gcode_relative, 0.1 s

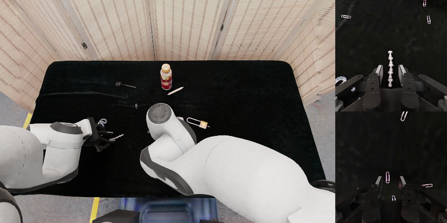R 420 63 51, -1 0 -100, -96 -29 1, 30. L 413 312 42, 25 -48 -84, -88 -48 1, 30. Camera 237 12 857, 38 5 -92, 11 -99 -2

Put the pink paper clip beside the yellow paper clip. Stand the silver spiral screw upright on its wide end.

T1 G91 G1 X-0.1 Y0.1 Z-1.5 A0.0 B0.0 C0.0 S30.2
T2 G91 G1 X-0.1 Y0.0 Z-0.3 A0.0 B0.2 C0.0 S29.8
